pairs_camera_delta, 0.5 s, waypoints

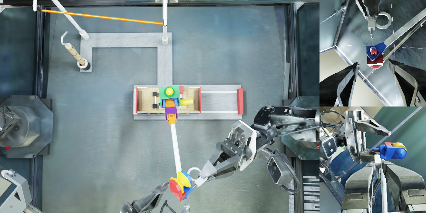R 88 137 506, -75 52 -40, -7 -68 -73, 9. L 26 163 455, 49 -84 -22, -64 -52 57, 46. Camera 857, -2 -8 -100

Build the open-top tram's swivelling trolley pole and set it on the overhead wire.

R: position x=+0 y=+0 z=+0 rotation rx=+0.0 ry=-0.1 rz=+0.0 grip=-9 | L: position x=+1 y=-2 z=+0 rotation rx=+0.0 ry=+0.1 rz=-0.2 grip=-4
